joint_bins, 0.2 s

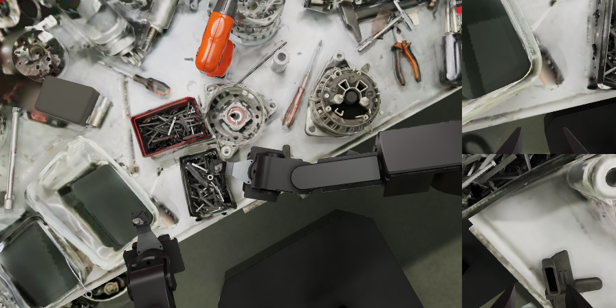R joints -64 14 88 -82 -68 -16 76, 454 10 108, 6 8 -100, 79 -61 0, 33. L joints 60 -54 -81 111 75 41 -59, 434 254 160, 33 -9 -94, -25 -97 0, 25. Camera 455 74 1212, 6 -3 -100, -48 -88 0

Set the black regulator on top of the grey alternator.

124 132 137 127 121 136 124 88 128 128 128 128 128 128 128 66
